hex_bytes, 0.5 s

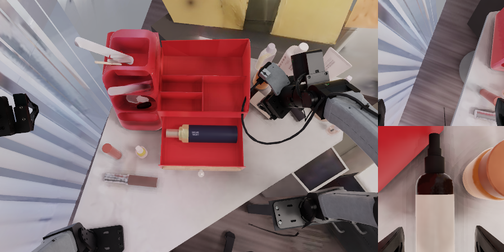R 228 735 300, -31 90 32, 70 -2 71, 62. L -355 502 177, -5 89 46, 99 0 11, 98. Camera 798, 0 96 28, 100 0 0

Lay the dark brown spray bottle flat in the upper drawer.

7FF8018B57EE7FA7FF5C1800800800800800800000
